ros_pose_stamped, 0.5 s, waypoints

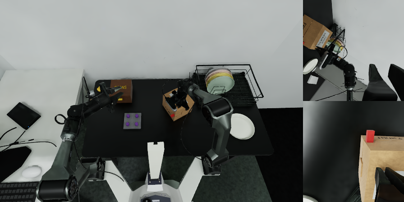R 337 -172 155, -1 -1 -100, 88 48 -1, 4. L 284 146 424, 67 -69 -27, 50 15 85, 23. Camera -167 10 1078, 51 -2 -86, -5 -100 -1
right_pose: {position: {x: 0.3373, y: -0.1722, z: 0.1545}, orientation: {x: -0.511, y: -0.859, z: 0.005, w: 0.002}}
right_gripper: {position: 0.0043}
left_pose: {position: {x: 0.2837, y: 0.1457, z: 0.4241}, orientation: {x: 0.647, y: 0.467, z: 0.088, w: 0.597}}
left_gripper: {position: 0.0230}

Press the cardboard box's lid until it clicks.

right_pose: {position: {x: 0.3407, y: -0.1738, z: 0.1421}, orientation: {x: -0.513, y: -0.858, z: -0.002, w: 0.004}}
right_gripper: {position: 0.0035}
left_pose: {position: {x: 0.2839, y: 0.1456, z: 0.4242}, orientation: {x: 0.646, y: 0.466, z: 0.088, w: 0.597}}
left_gripper: {position: 0.0242}
